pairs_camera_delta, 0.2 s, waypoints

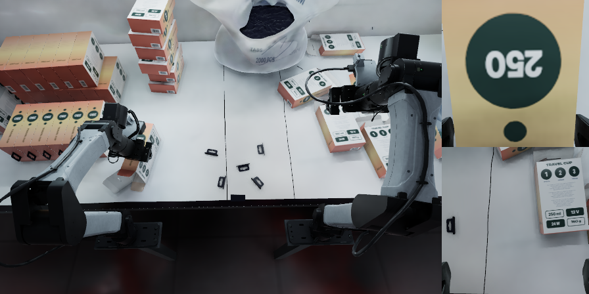R 344 -115 674, -2 2 100, 100 -4 2, 98. L -292 24 861, 7 26 96, 98 14 -11, 89. Camera 851, -2 -49 -87

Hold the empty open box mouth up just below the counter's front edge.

R: grip=-4 | L: position x=+0 y=+0 z=+0 rotation rx=-0.1 ry=+0.1 rz=+0.0 grip=-4
